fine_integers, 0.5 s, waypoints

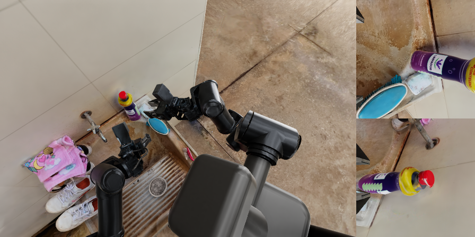R 419 -228 207, 83 13 -54, 12 -99 -6, 41. L 417 -91 128, 39 -45 -80, -65 -76 11, 94. Camera 152 6 918, 17 -33 -93, -88 -47 0
41870,-22790,20719,-26589,-1103,-14481,4137,41728,-9083,12770,25686,-8978,7762,9384

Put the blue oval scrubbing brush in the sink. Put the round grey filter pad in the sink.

38481,-22083,17063,-28131,198,-12540,5839,36840,-4182,10518,28103,-8183,4521,9776
